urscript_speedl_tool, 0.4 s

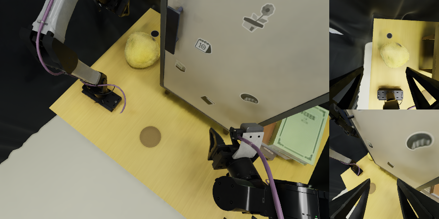R 169 478 92, -16 45 88, 98 19 8, 54. L -172 564 608, 25 90 36, 83 -1 -55, 90. Camera 867, 3 95 31, 100 -3 0

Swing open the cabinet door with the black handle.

speedl(in_tool([0.122, -0.217, 0.125, -0.27, 0.49, -0.22]), a=5) # right
rq_move(102) # right
speedl(in_tool([0.000, 0.000, 0.000, 0.00, 0.00, 0.00]), a=5) # left
rq_move(0) # left
